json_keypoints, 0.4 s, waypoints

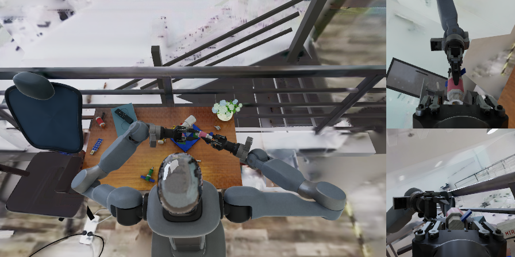R 377 -102 308, 45 89 -2, 81 -41 -42, 34. L 378 -64 317, 1 -98 -20, -39 18 -90, 44. Camera -157 -35 1370, 48 -1 -88, -2 -100 0
{"right": {"points": [322.9, -209.5, 309.8, 355.1, -91.2, 319.1, 398.5, -113.5, 296.3]}, "left": {"points": [376.2, 53.3, 340.5, 365.3, -58.7, 287.7, 390.3, -70.1, 345.9]}}

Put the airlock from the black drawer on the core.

{"right": {"points": [322.9, -209.6, 309.8, 368.7, -98.2, 311.9, 384.9, -106.5, 303.4]}, "left": {"points": [375.8, 66.8, 342.9, 364.5, -44.9, 289.3, 390.0, -56.7, 348.6]}}
